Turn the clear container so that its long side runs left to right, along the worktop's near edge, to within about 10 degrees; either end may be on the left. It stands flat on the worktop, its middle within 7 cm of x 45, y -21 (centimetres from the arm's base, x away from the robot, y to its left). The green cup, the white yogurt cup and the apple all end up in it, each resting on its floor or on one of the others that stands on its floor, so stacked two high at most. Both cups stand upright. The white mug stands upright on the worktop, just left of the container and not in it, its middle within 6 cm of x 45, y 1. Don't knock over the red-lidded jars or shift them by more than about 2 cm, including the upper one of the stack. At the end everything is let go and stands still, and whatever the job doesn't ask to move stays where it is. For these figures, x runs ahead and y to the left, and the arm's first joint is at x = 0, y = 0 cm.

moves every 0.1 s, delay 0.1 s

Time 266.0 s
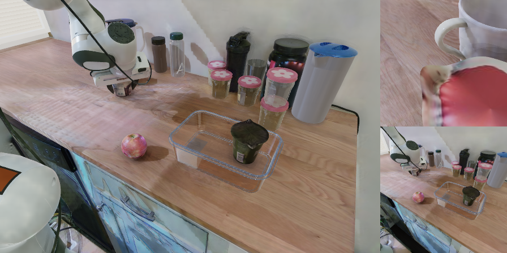C538 R427612455473579555590500544070e426492334

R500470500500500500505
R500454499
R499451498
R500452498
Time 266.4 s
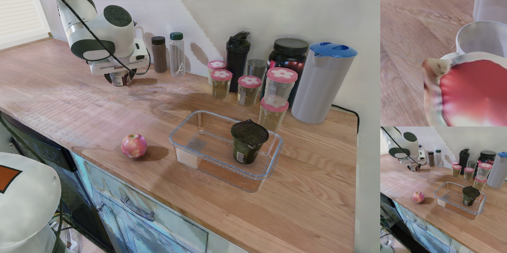C538 R427599455473578556590500544068e425489327

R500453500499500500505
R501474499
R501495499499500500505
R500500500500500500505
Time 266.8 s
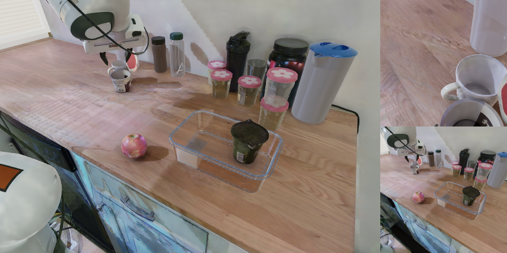C538 R426583455473579556590500544062e424485317

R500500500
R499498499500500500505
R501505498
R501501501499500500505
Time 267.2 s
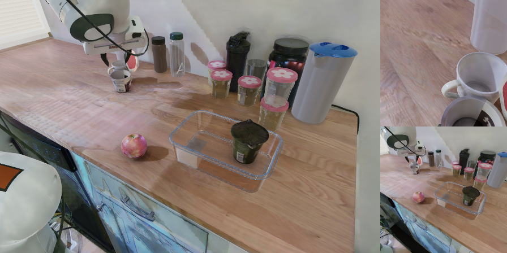C538 R426584455473579556590500544056e424485317

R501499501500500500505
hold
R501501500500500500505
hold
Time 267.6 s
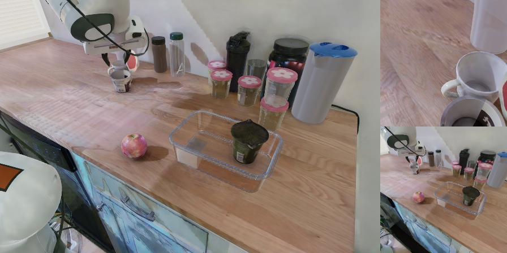C538 R426584455473579555590500544050e424485317

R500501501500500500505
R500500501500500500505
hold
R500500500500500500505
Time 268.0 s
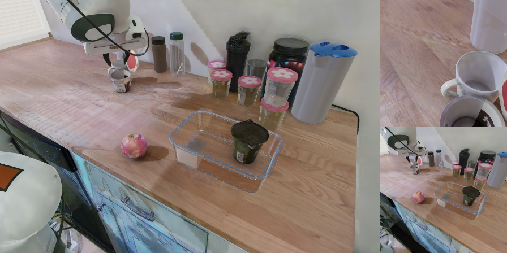C538 R427584455473579555590500544044e424485317

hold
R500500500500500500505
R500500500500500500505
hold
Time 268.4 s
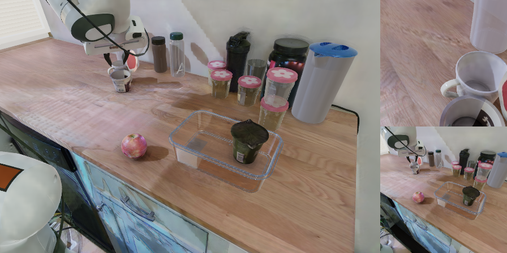C538 R427584455473579555590500544038e424485317

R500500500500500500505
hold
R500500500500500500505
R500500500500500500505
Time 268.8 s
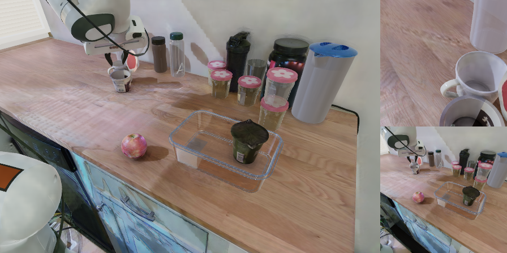C538 R427584455473579555590500544032e424485317

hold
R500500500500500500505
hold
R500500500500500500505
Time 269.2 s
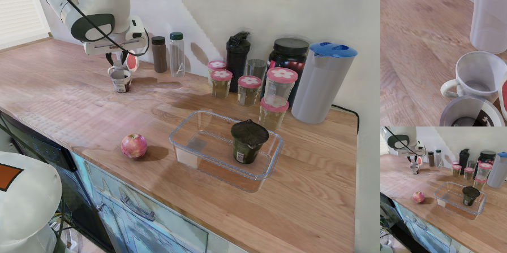C538 R427584455473579555590500544026e424485317

R500500500500500500505
hold
R500500500500500500505
hold
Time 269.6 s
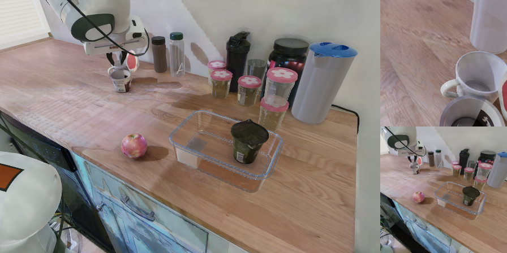C538 R427584455473579555590500544020e424485317

R500500500500500500505
R500500500500500500505
hold
R500500500500500500505
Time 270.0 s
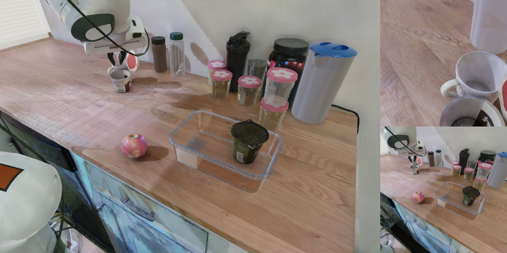C538 R427584455473579555590500544014e424485317

hold
R500500500500500500505
R500500500500500500505
hold
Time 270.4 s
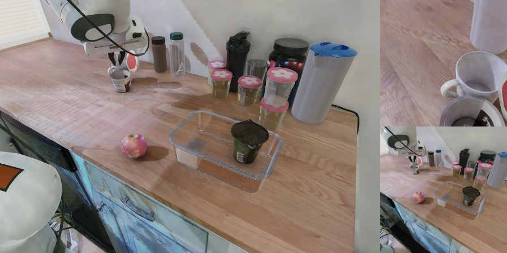C538 R427584455473579555590500544008e424485317

R500500500500500500505
hold
R500500500500500500505
R500500500500500500505
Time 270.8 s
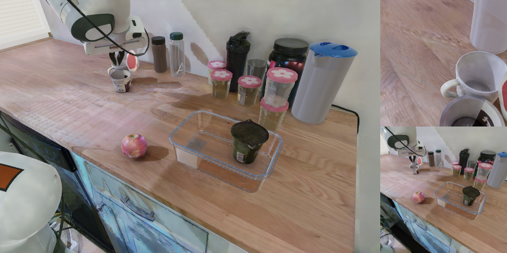C538 R427584455473579555590500544002e424485317

hold
R500500500500500500505
hold
R512497506
R524494512
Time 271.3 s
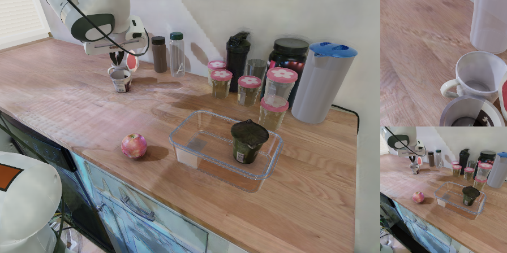C538 R427584455473579556590500544000e424485318

R533492517
R531493517
R527494518
R527495518
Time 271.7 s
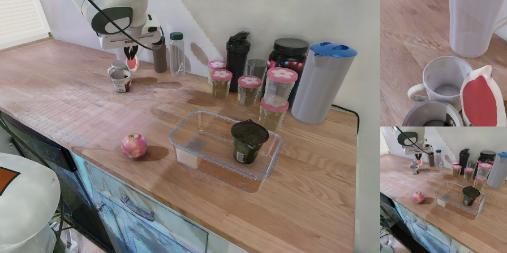C538 R440581461473579556590500543000e427487323

R524502522
R521507526
R509514528
R501515527
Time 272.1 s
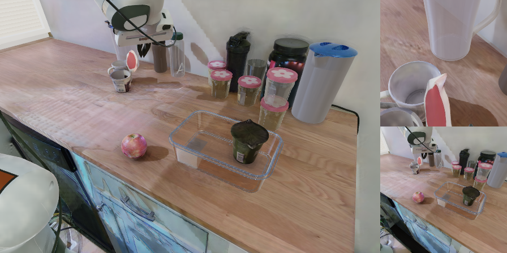C538 R449582471473579555590500544000e430491331

R488513519
R481509513
R477506503
R479504498
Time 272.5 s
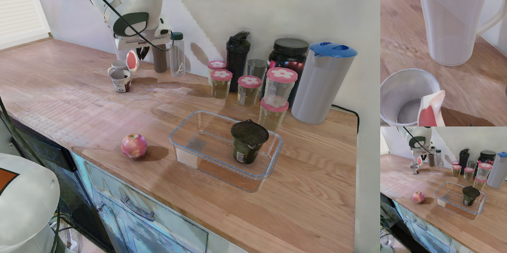C538 R444587478473579555590500544000e431495338

R483501491
R484498489
R486497488
R488498490
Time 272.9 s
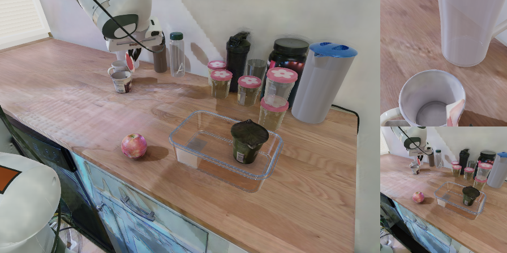C538 R437588475473579555590500544000e428494336

R491498492
R495498496
R495499496
R494501496
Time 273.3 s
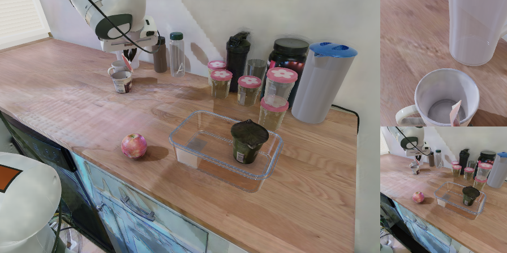C538 R434587472473579555590500544000e427492333

R493500495
R493499495
R494499495
R495500496
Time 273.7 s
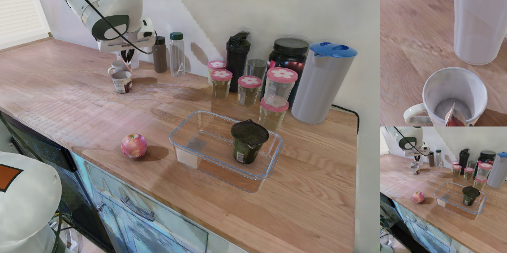C538 R432587471473579555590500544000e427491332

R497500498
hold
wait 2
R496502494
R492504489
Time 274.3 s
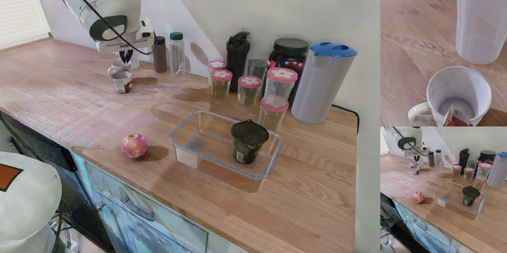C538 R431588470473579555590500544000e426491331

R490507487
R490507489
R490509492
R490509494
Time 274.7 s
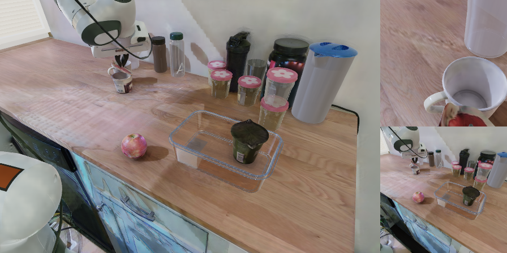C538 R427590465473579555590500544000e425490329

R489509495
R490509496
R492509497
R495509498
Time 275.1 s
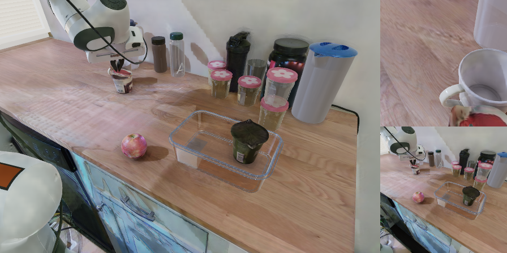C538 R422594463473579555590500544000e424490329

R498509500
R499509501
R503497497500500500540
R506484492500500501540
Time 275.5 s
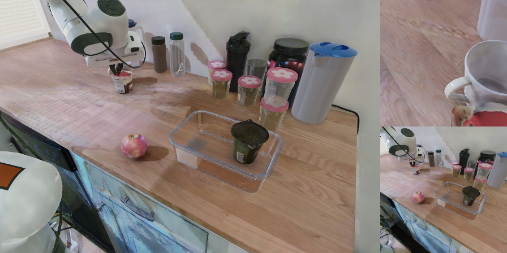C538 R422597462473579555590500544006e424490330

R511483484500500501540
R514492478499500500540
R515501480499500499535
R511499485500499500520
